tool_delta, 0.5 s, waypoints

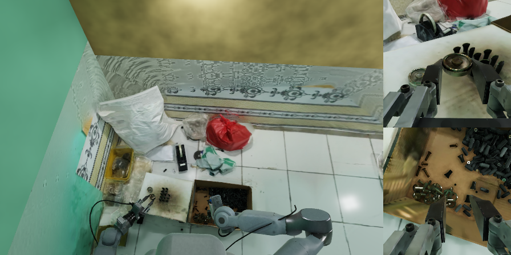R 110 1383 260, -9 96 28, 96 1 27, 29. L -232 1396 334, 59 29 75, 78 0 -62, 32. Camera 1568, 0 87 49, 100 0 0

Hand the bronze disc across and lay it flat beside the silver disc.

R458532549496493513495 L453473495505497498468
